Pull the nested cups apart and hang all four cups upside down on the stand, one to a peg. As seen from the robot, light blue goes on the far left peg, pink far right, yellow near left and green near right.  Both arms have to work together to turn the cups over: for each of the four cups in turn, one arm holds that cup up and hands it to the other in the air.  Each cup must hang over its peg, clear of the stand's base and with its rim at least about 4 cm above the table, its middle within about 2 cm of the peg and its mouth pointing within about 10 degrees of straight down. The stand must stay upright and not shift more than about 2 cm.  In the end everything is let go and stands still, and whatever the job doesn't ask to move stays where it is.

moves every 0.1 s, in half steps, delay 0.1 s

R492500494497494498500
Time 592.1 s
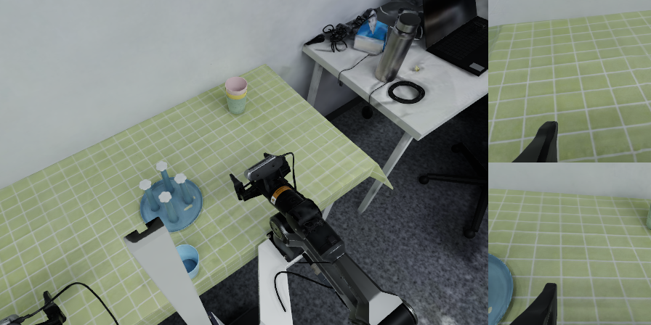C555 R499681372450534580583491556101 L379685284449537578585506552101

R481498489494488498500
R466496479489476495500
R456492469484466491500
R447484460484460488500
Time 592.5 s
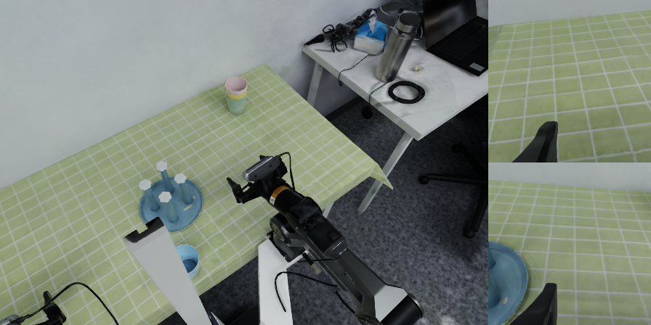C555 R496682369444538573577493563101 L379685284449537578585506552101

R446484459484458488500
R446484455486458485500
R447486453486458485500
R450488450487458484500
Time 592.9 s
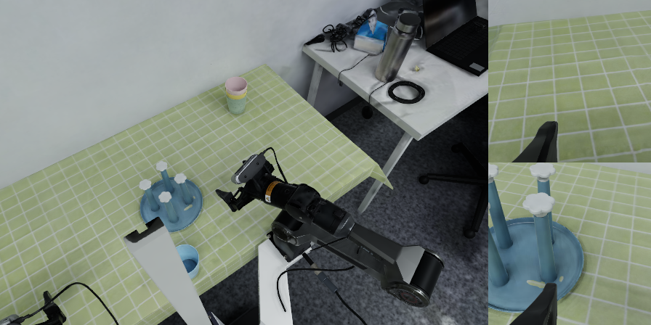C555 R487681361431549554559495580101 L379685284449537578585506552101

R449488447488458482500
R451490444488458482500
R452490439488456482500
R454492433491456481500
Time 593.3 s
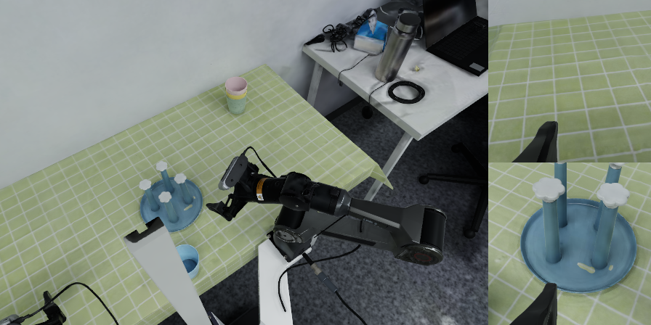C555 R479680352427559533539497592101 L379685284449537578585506552101

R456494430492454480500
R460496425495454479500
R464496423498456479500
R468498424497458480500
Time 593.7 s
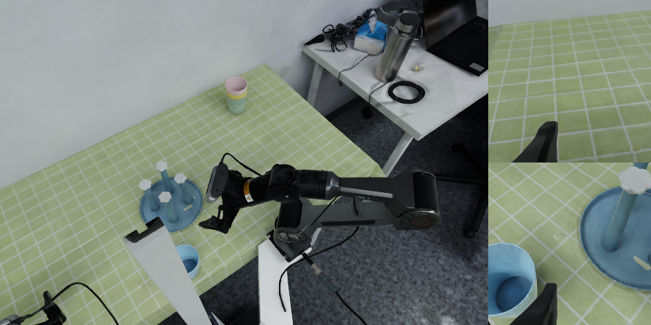C555 R473680340428569510513499599101 L379685284449537578585506552101

R472500429498462482500
R479500439502468484500
R484498442502472487500
R488498455501478488500
